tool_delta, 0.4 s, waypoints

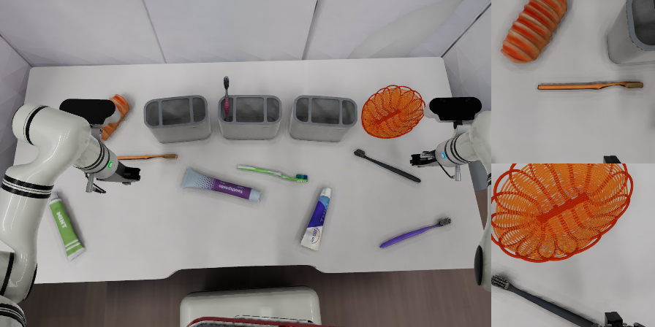R 441 824 261, 7 98 16, 100 -7 -1, 0. L -262 763 200, 1 100 3, 100 -1 -1, 0. Camera 877, 1 95 30, 100 -1 0

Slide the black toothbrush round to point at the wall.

R505500507500501500500 L496495502500497499500
